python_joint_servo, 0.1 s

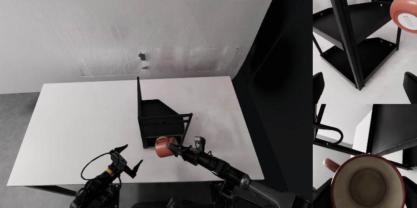R joints 53 51 -24 -13 -7 81, 177 -45 244, 58 76 -28, 19 -46 -87, 81. L joints -39 25 -6 -30 7 30, 162 151 188, 70 -62 -36, -70 -71 -12, 98. Camera -97 26 1062, 53 0 -85, -3 -100 -2
right.servo_j([0.918, 0.889, -0.413, -0.227, -0.130, 1.408])
right.gripper.move(0.081)
left.servo_j([-0.685, 0.439, -0.102, -0.524, 0.127, 0.529])
left.gripper.move(0.098)

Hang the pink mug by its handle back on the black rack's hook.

right.servo_j([0.895, 0.939, -0.391, -0.189, -0.355, 1.444])
right.gripper.move(0.064)
left.gripper.move(0.100)
